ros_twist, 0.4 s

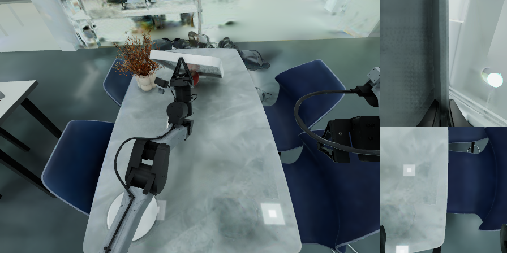R 274 -270 319, 48 1 -88, 1 -100 -1, 98. L 658 80 273, 67 4 75, -74 14 65, 9. Camera 71 7 616, 64 7 -77, 4 -100 -5

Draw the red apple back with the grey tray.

right_twist: {linear: {x: 0.000, y: 0.000, z: 0.000}, angular: {x: 0.00, y: 0.00, z: 0.00}}
right_gripper: {position: 0.098}
left_twist: {linear: {x: 0.059, y: -0.011, z: 0.093}, angular: {x: 0.08, y: 0.43, z: -0.01}}
left_gripper: {position: 0.000}
